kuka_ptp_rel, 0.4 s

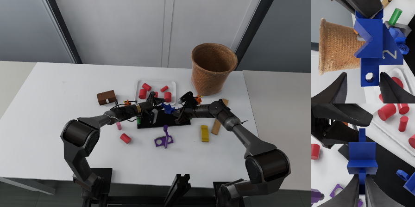R joints 23 86 -56 54 41 -63, 319 -59 187, 32 65 -69, 77 -60 -21, 8. L joints -23 99 -49 59 -44 37, 368 11 180, 49 -82 -30, -31 15 -94, 41. Camera -141 24 937, 56 2 -83, 6 -100 2

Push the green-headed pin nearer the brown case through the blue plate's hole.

R: PTP_REL {A1 -0.26, A2 0.15, A3 -0.06, A4 -0.09, A5 0.29, A6 -0.40}
R: GRIP(0.0)
L: PTP_REL {A1 3.21, A2 -3.98, A3 3.54, A4 3.54, A5 -1.61, A6 -2.39}
L: GRIP(41.9)
